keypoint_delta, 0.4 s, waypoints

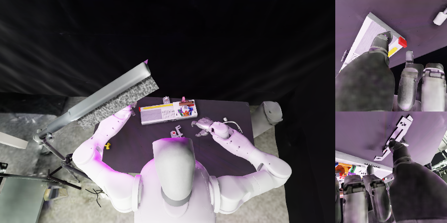R 184 1178 379, -26 96 -3, 32 6 -95, 57, tips -51 -63 200, -49 -132 201, -26 -79 97, -5 -80 91, 14 -85 82. L -252 1185 533, -8 100 -6, -3 6 100, 46, tips -47 75 195, -46 132 195, -22 83 95, -3 85 90, 15 90 78. Camera 1301, -1 91 40, 100 1 0

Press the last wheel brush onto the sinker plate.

R500500500499499505501500496t500500500i500501500r500500500 L420457518477497501492498493t500500500i500500500m500500500
